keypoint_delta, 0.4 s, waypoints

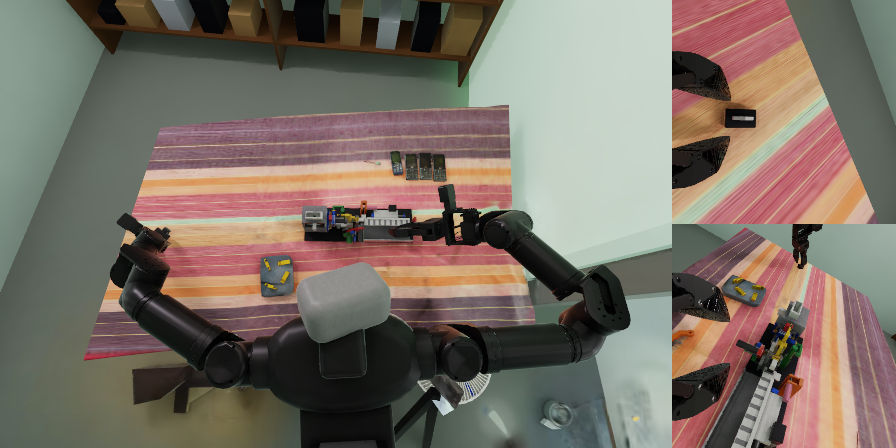R 179 1032 300, -72 67 19, 68 61 42, 48. L -726 1255 332, -41 87 28, 58 1 81, 41. Camera 1286, -1 96 30, 100 2 0

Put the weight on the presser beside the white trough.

R500499500496498498502504501 L495511504496500496502500503
